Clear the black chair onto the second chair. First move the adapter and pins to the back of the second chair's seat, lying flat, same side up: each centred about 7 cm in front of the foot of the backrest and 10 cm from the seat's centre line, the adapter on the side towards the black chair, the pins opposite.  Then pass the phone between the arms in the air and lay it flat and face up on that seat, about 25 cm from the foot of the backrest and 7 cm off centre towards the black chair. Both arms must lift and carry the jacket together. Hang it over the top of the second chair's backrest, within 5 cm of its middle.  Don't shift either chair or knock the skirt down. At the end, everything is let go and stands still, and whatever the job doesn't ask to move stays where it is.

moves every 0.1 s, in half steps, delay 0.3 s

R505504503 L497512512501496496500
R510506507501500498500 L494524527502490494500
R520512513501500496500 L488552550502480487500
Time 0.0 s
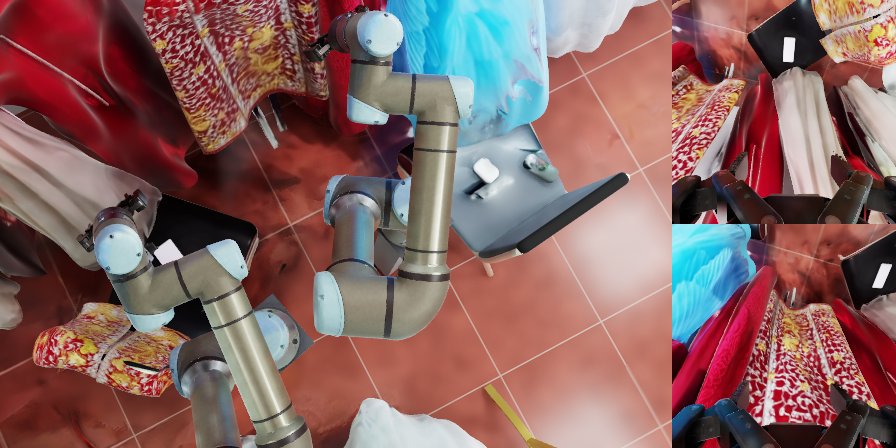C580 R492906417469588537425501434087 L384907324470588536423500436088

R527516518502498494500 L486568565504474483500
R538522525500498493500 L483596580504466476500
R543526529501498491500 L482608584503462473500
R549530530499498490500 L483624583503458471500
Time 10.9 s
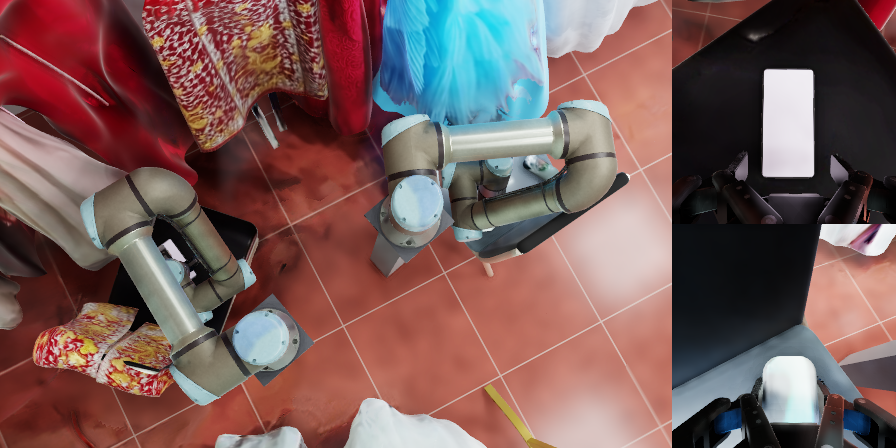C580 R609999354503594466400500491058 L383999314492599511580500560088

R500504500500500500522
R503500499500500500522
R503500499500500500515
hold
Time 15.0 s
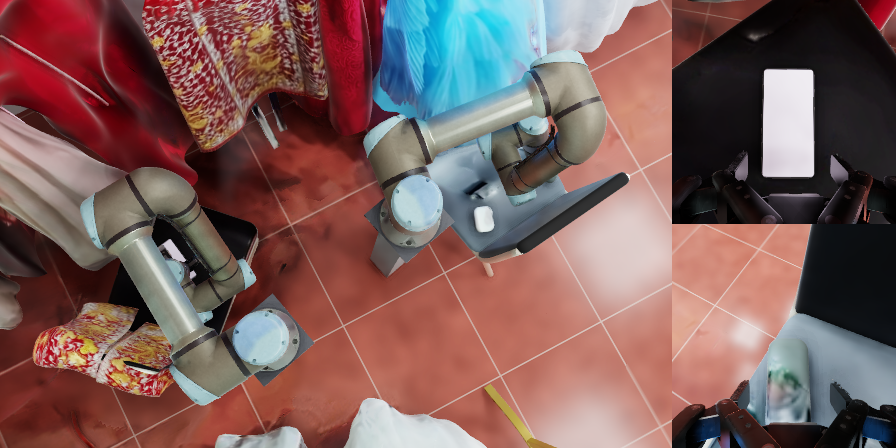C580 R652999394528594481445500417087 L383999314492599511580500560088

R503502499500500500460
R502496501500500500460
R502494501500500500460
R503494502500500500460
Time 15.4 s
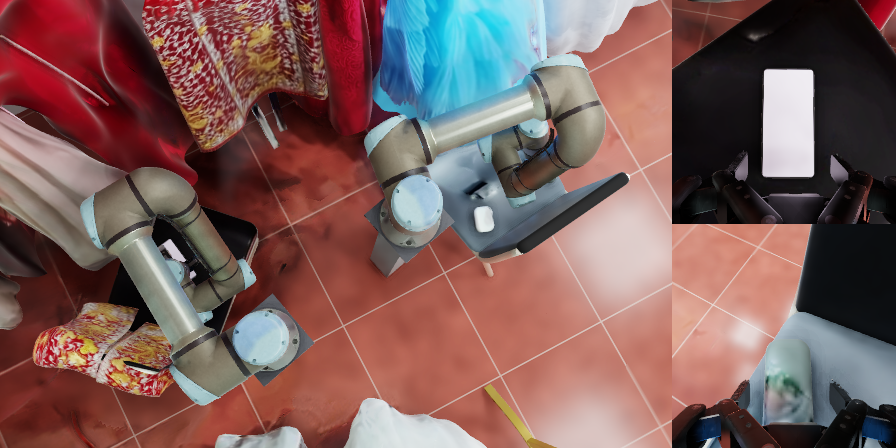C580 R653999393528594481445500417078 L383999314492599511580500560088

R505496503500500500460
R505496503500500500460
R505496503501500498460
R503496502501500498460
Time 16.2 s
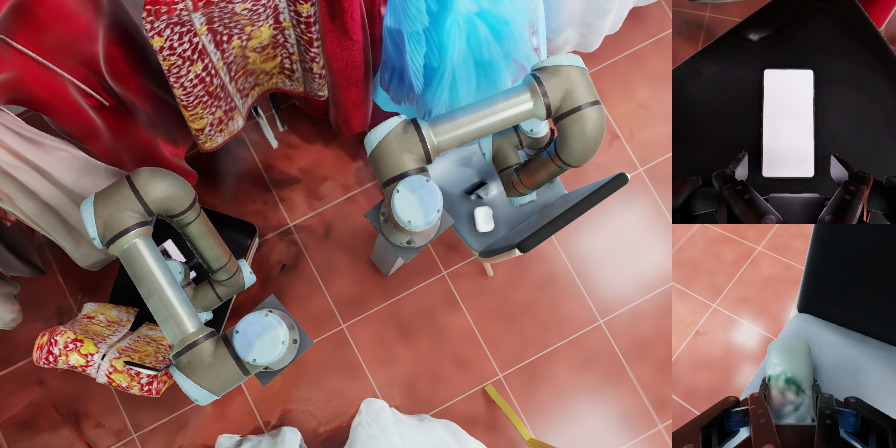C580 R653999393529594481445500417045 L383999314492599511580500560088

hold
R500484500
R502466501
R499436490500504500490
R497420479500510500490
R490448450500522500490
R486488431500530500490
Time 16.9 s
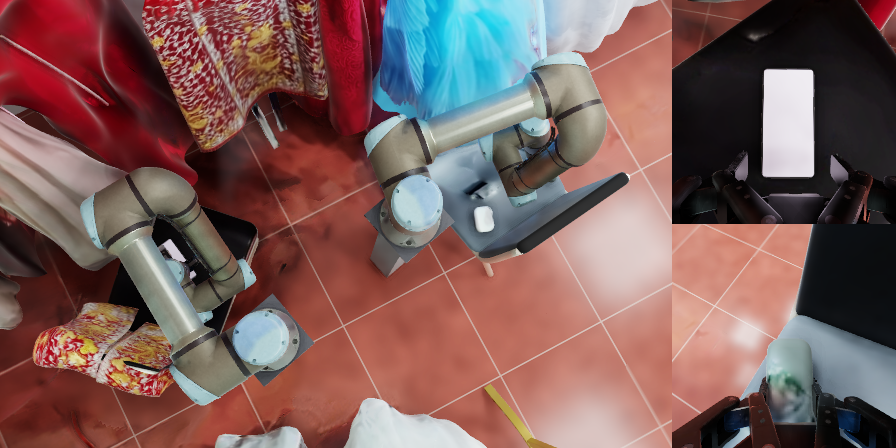C580 R653999393528594481444500417045 L383999314492599511580500560088

R485520440500526500490
R487526462500516500490
R494518487500506500490
R499510494
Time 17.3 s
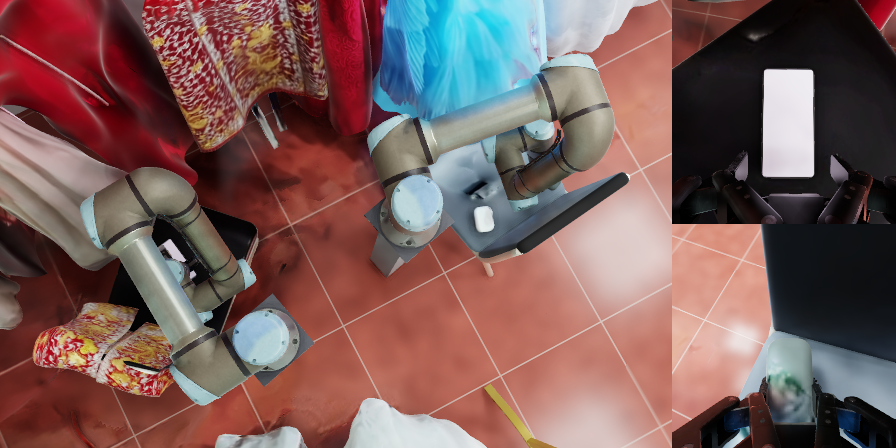C580 R652999384526594478434500425045 L383999314492599511580500560088

hold
hold
hold
hold
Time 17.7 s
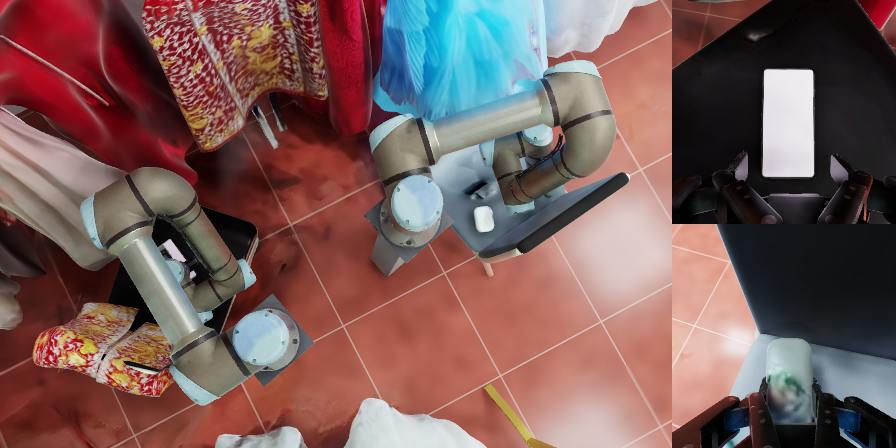C580 R650999381524594477430500429045 L383999314492599511580500560088

R498512499
R498520499
R498530499
R500532500
R500532500
R500526500
R500518500
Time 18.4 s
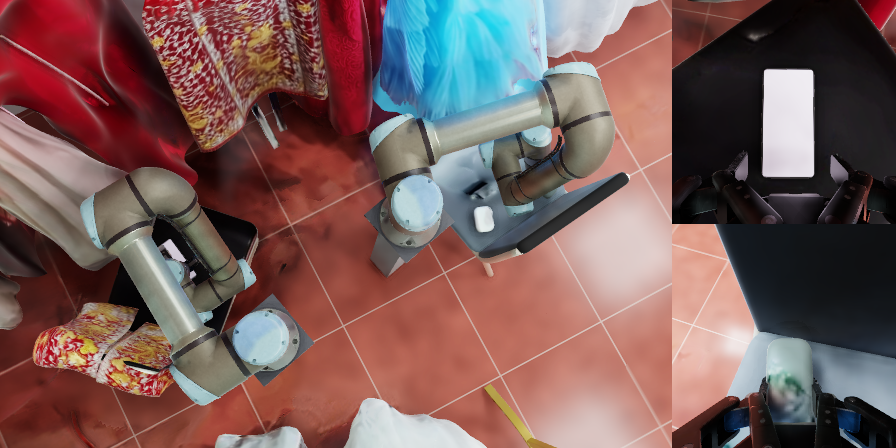C580 R650999381524594477430500429045 L383999314492599511580500560088

R500514500
R500508500500500500528
R500504500500500500528
R500500500500500500528
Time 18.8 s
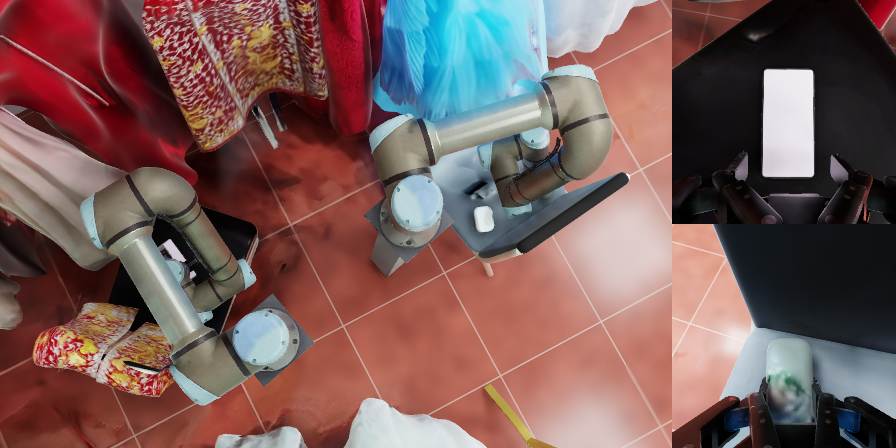C580 R650999381524594477430500429045 L383999314492599511580500560088

R500500500500500500521
R500500500500500500508
hold
hold
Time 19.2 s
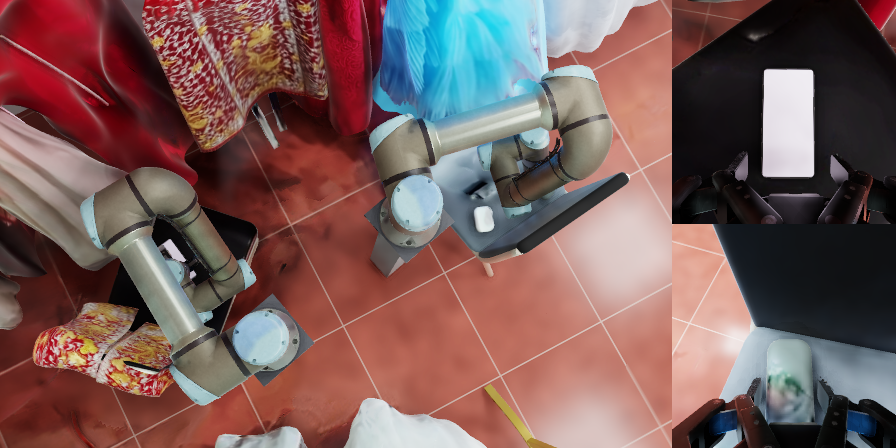C580 R650999381524594476430500429069 L383999314492599511580500560088

R499490502 L499512502
R495482504 L498526503
R492462509 L497538505
R489448512 L497538505
R487434516498500499515 L498530503
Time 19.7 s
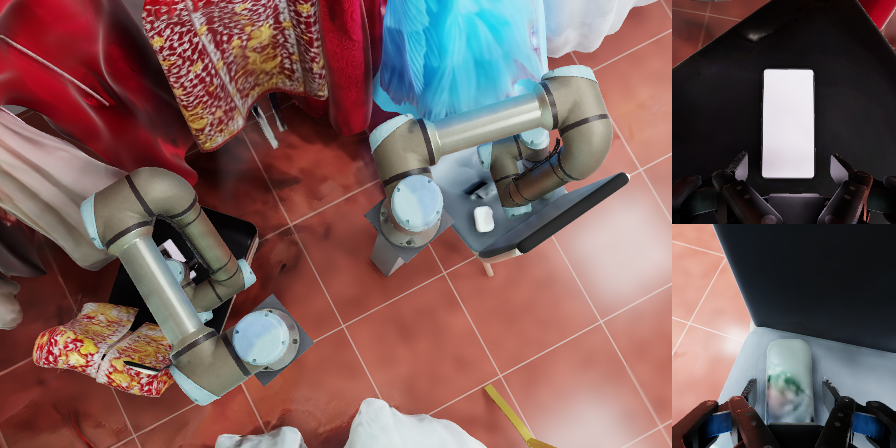C580 R650999382524594476430500429073 L383999315492599511580500560088

R486432517498500499515 L499522502
R487444516500500500514 L500510500
R492458512 L500504500
R497480505
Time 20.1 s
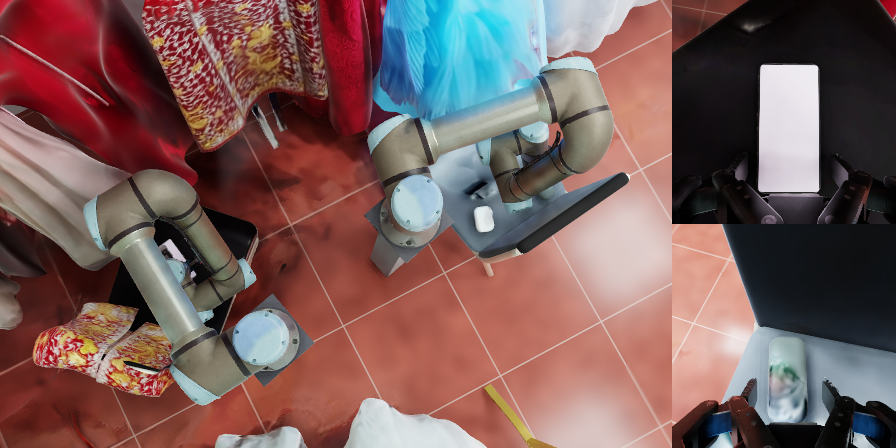C580 R647999384524594476430500429079 L382999315492599511580500560088

R501490503
hold
hold
L500500500500500500460
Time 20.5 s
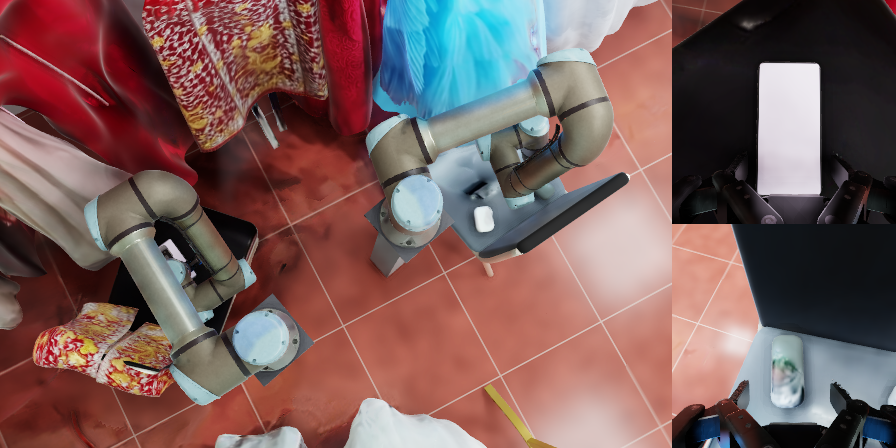C580 R646999385524594476430500429087 L382999315492599511580500560088

L500498500500500500460
L500496500500500500460
L500494500500500500460
L499496502500500500460
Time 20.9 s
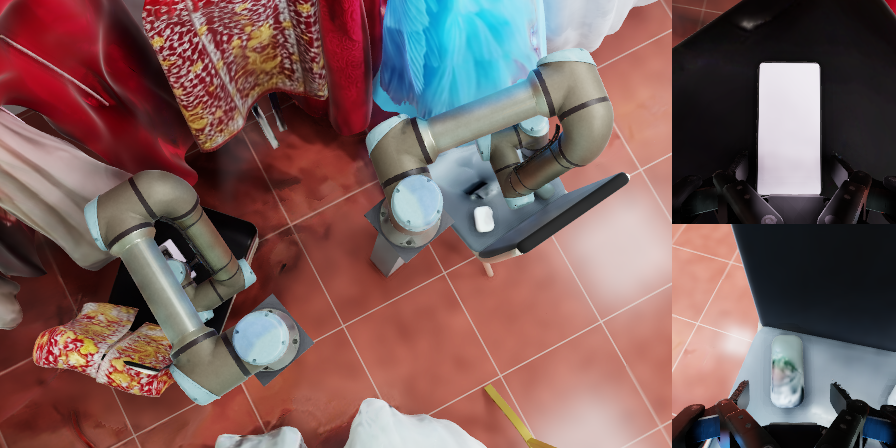C580 R646999385524594476430500429087 L382999315492599511580500560079

L499498502500500500460
L499498502500500500460
hold
hold
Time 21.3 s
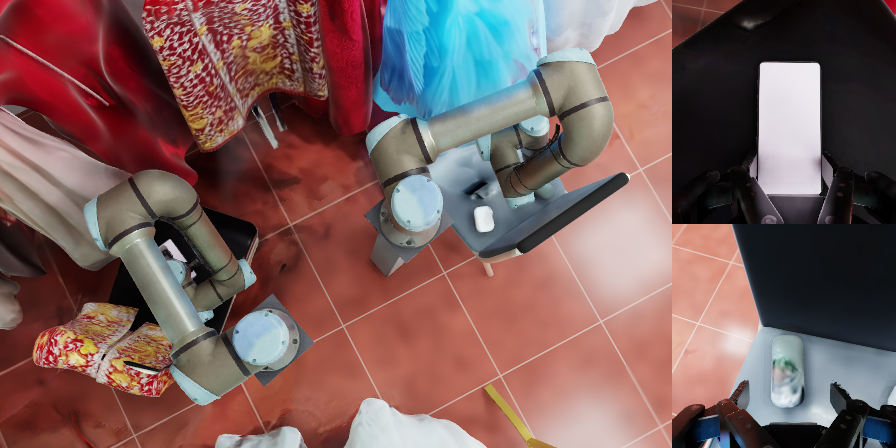C580 R646999386524594476430500429087 L382999315492599511580500560069

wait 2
R482500502499498502500 L499498502
R465502506498496506500 L500496500
R430504511498494513500 L500490500
R410504512498492518500 L500488500
R379500513496490524500 L499482502
R367498512495488526500 L500482500
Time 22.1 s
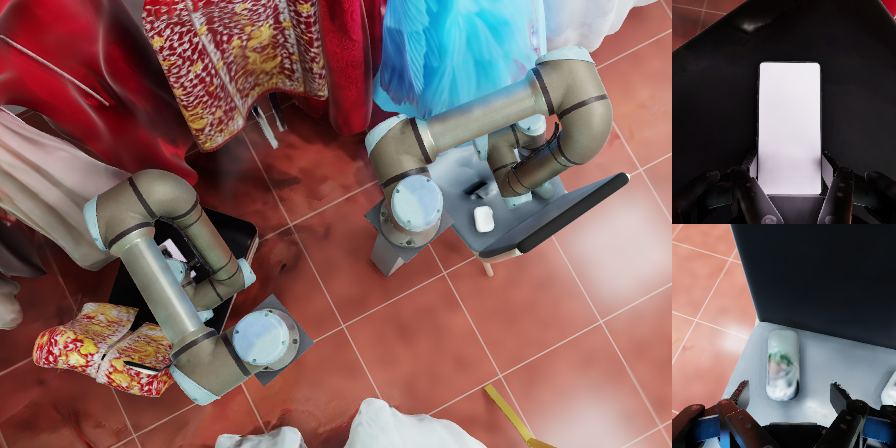C580 R642999386522595476431498428087 L382999315492599511580500560069

R356494507494486527500 L500478500
R355490505495486526500 L499478502
R354482496495486526500 L499476502
R355478495493486524500 L500478500
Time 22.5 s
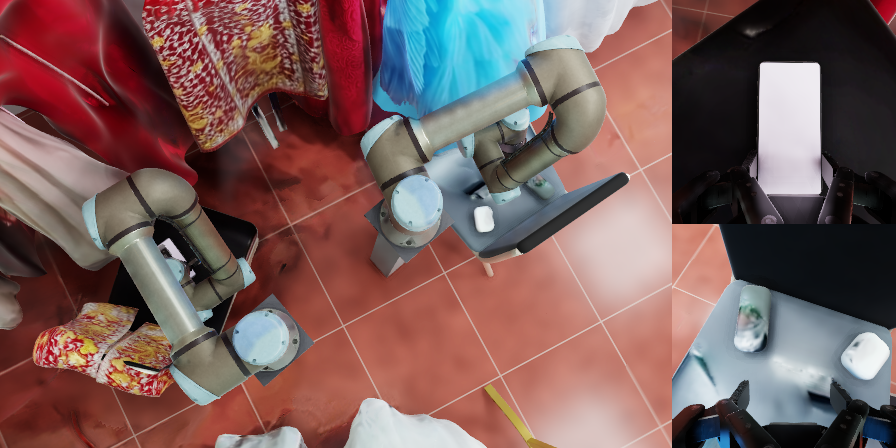C580 R620999388510596475437486423087 L382999315492599511580500560069

R355474490492484526500 L502476501
R358472490492484526500 L501476503
R357464487493482524500 L501472506500504500490
R360460486494482523500 L503472507
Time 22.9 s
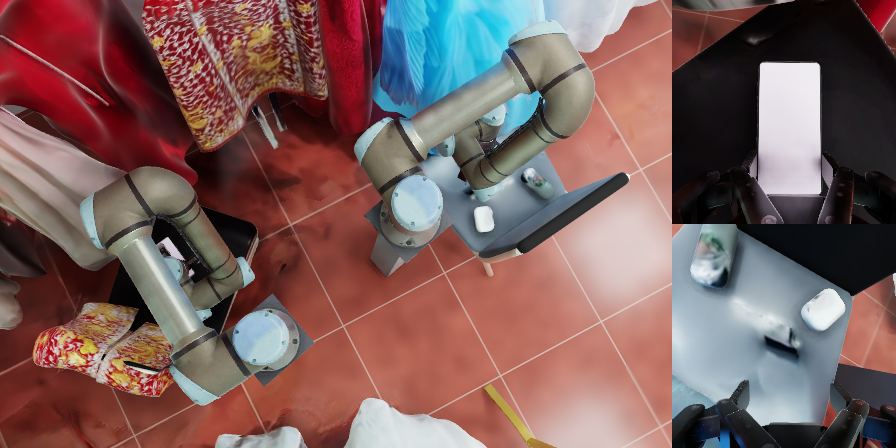C580 R593999388496596471448474419087 L382999316492599511580500560069

R361456489497478522500 L506468513500508500490
R363456493497476522500 L508466520500510500490
R362454505501472520500 L517462540500524500490
R363454515505468518500 L526460555498534499490
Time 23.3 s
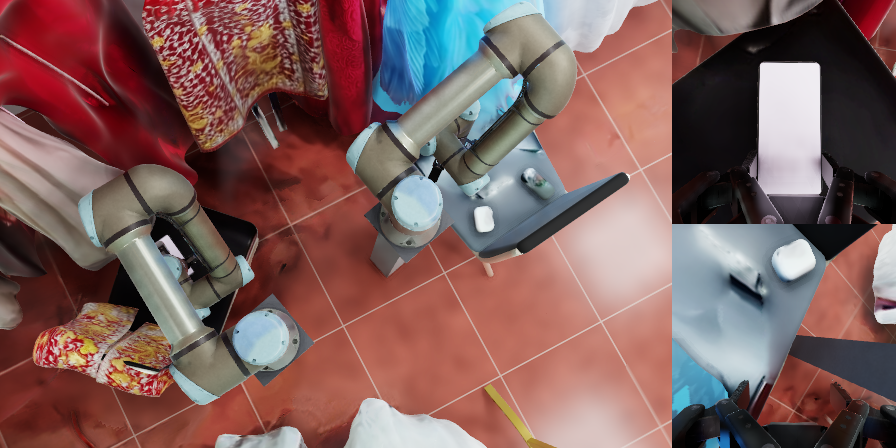C580 R567999385485593467462464415087 L382999317492599511581500559069

R366456531513464516500 L545458585498552499490
R371460542516462516500 L560458602498562499490
R380464547519464515500 L576460613500570500490
R384466545520466513500 L583460610500570500490
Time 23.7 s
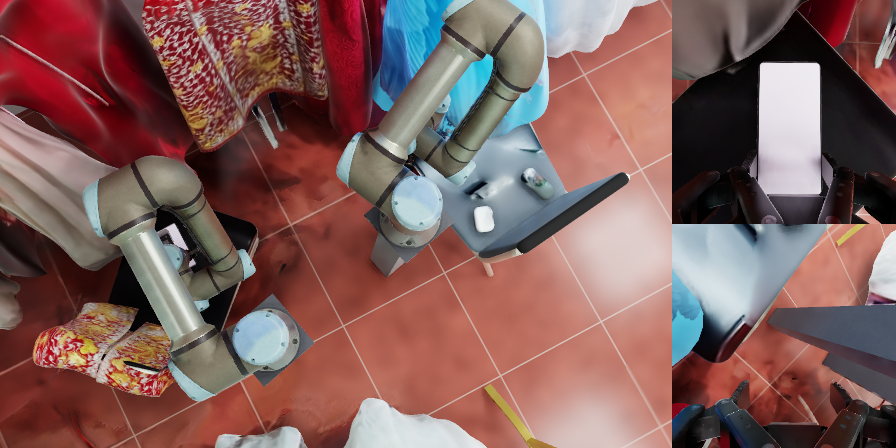C580 R542999387480592465483462409087 L386999325494599512590500544069

R383464535520468513500 L593462605500572500490
R381464527519468515500 L598462601500572500490
R381462512518468517500 L606464594500570500490
R382462504515468517500 L609462589500570500490
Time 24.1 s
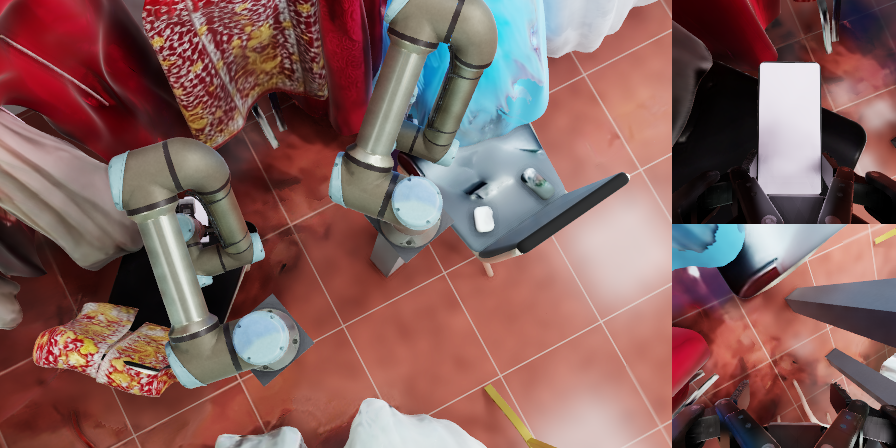C580 R520999395479594472508473404087 L400999344500599512600500502069

R384458490513470516500 L616462579501570498490
R385458481512470518500 L618460571501568498490
R396460472511472517500 L613464558501562498490
R406462469509474516500 L605466551503556499490
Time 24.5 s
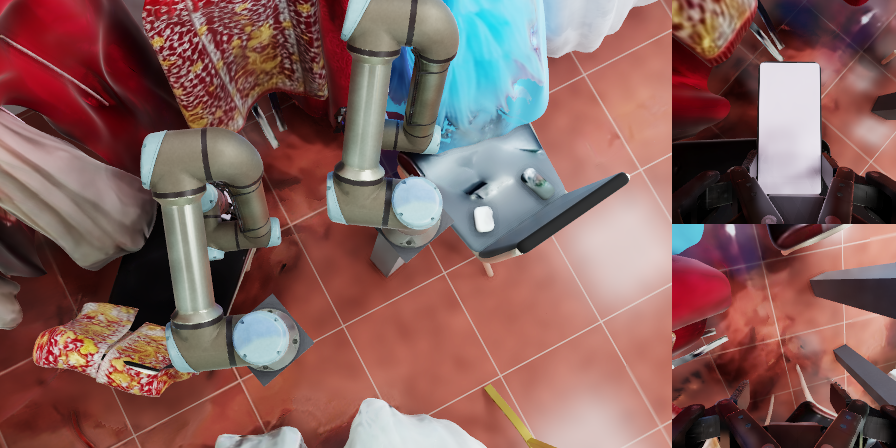C580 R498999398474594478530486406087 L419999361505599511591500458069

R425470469507480512500 L587472536503546499490
R436474470503484509500 L575476528501538498490
R458482477503488507500 L552484515500526500490
R467486481501490506500 L540488512500520500490
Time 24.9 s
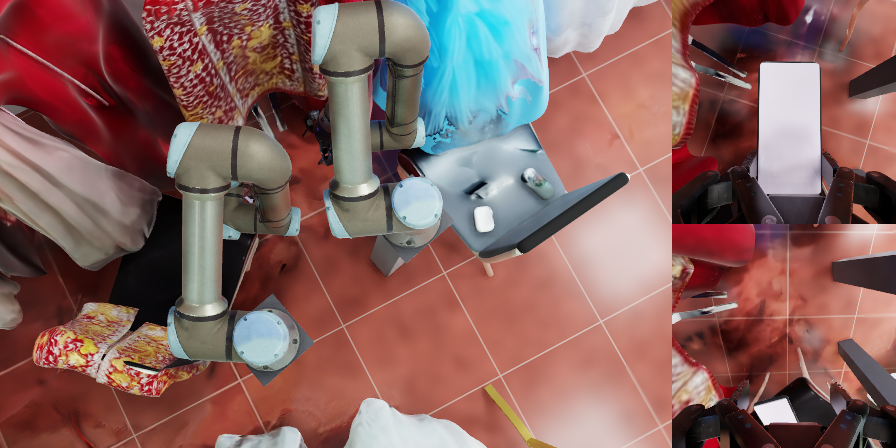C580 R479999393468592479547496412087 L439999372510599509568500426069

R485494490 L520494506500510500490
R493498496 L508496503
hold
hold
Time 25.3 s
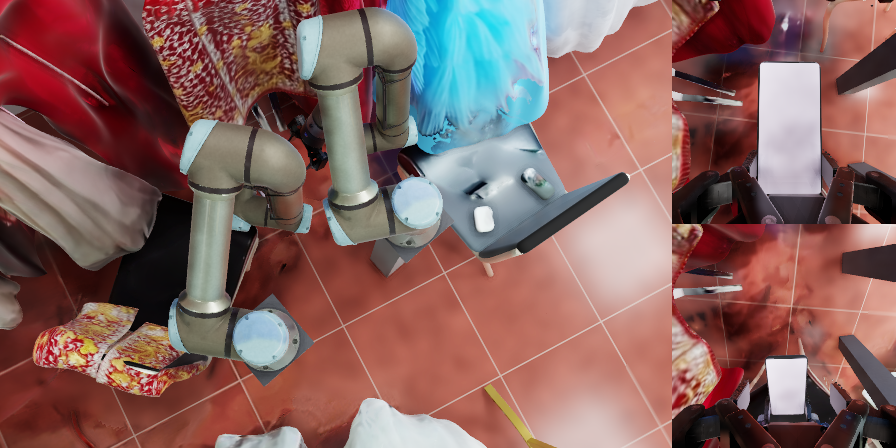C580 R471999389466591478553500415087 L449999375512599507554500416069

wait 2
R495514497
R491526496
R483548489
R480558487
R478562483
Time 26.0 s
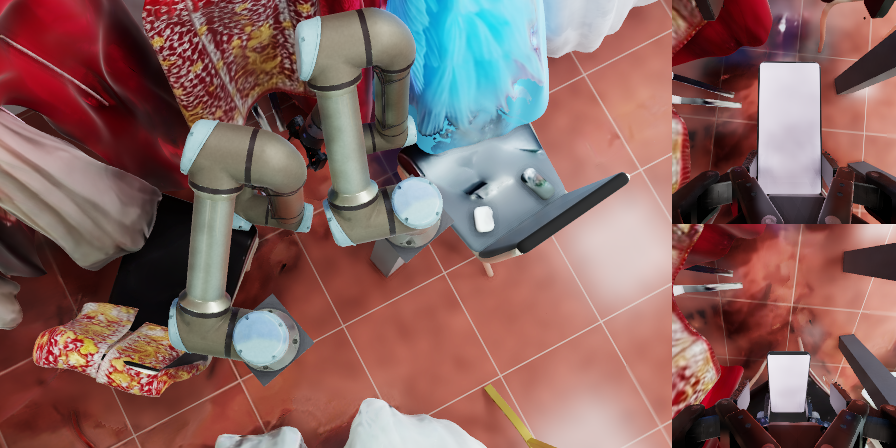C580 R471999389466591478554500416087 L449999375512599507553499415069

R479556484
R484546484
R487538487
R491526492
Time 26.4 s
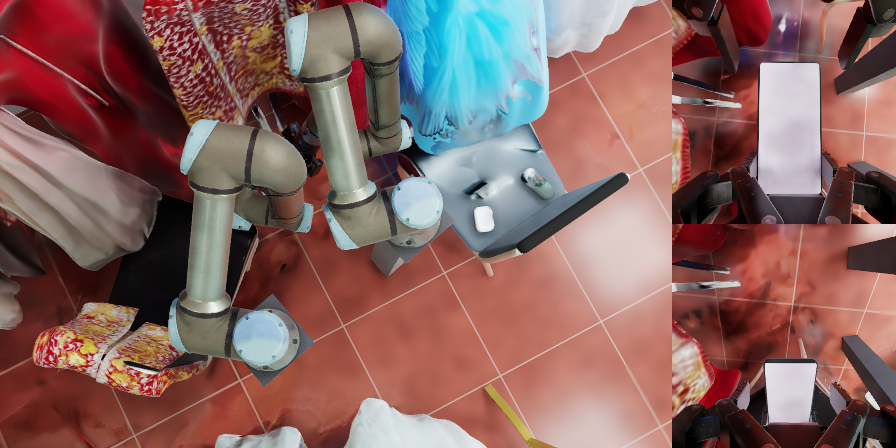C580 R467999387466591478554500416087 L449999375512599507553499416069

R493520493
R495510497500500500460
R498504496500500500460
R498500499500500500460
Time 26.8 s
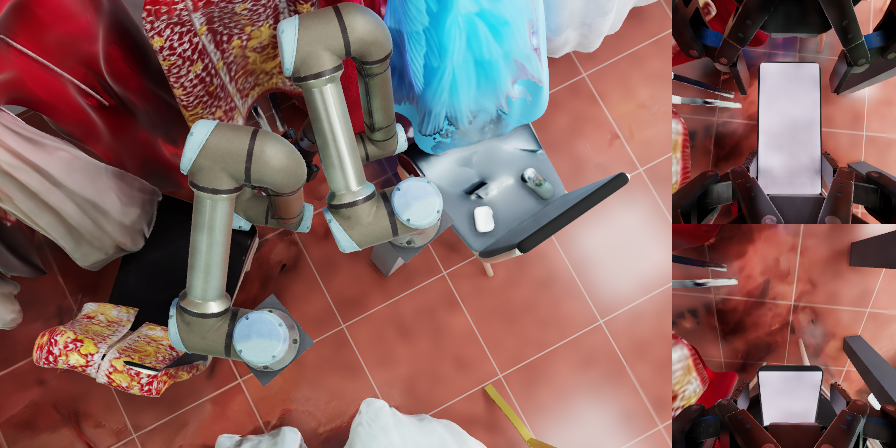C580 R465999385466591478554500416087 L449999375512599507553499416069

R498500499499500502460
R499500497499500502460
R499500497500500500460
R501502498500500500460
